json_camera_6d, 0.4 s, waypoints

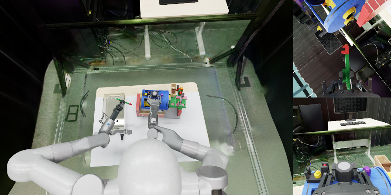R 50 -19 1100, 7 -91 42, 100 5 -4, 34. L -151 31 1078, 39 -76 52, -54 26 80, 14. Camera 1229, -2 -43 -90
{"right": {"position": [0.050, -0.019, 1.100], "rotation": [-0.017, -0.421, -0.907, 0.998, 0.053, -0.043], "gripper": 0.034}, "left": {"position": [-0.151, 0.031, 1.078], "rotation": [0.744, 0.590, 0.314, -0.544, 0.262, 0.797], "gripper": 0.014}}

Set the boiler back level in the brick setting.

{"right": {"position": [0.047, -0.007, 1.112], "rotation": [-0.020, -0.432, -0.901, 0.997, 0.053, -0.048], "gripper": 0.000}, "left": {"position": [-0.151, 0.031, 1.078], "rotation": [0.744, 0.590, 0.313, -0.544, 0.263, 0.797], "gripper": 0.000}}
